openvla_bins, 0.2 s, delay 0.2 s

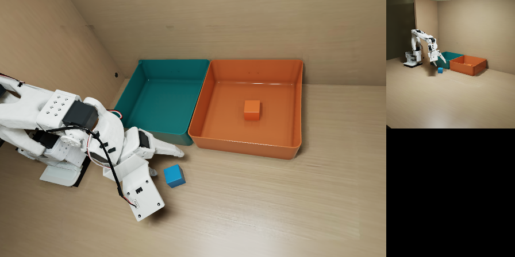R -60 68 388, 49 54 68, -84 51 20, 55. Camera 396, -24 -51 -82

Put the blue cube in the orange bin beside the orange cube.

132 133 133 128 131 127 123
